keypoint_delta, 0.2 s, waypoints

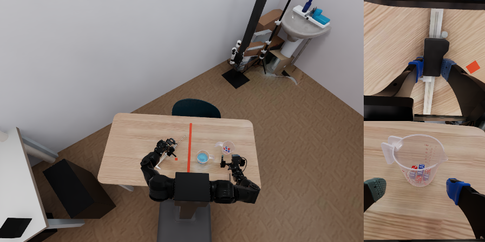R 345 1270 398, -5 47 88, 100 0 6, 95. L -91 1326 457, 15 98 16, 75 -1 -66, 29. Camera 1347, 0 88 47, 100 0 0

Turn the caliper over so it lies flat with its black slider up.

R500500500496500500505500501 L499503498476500518519499479
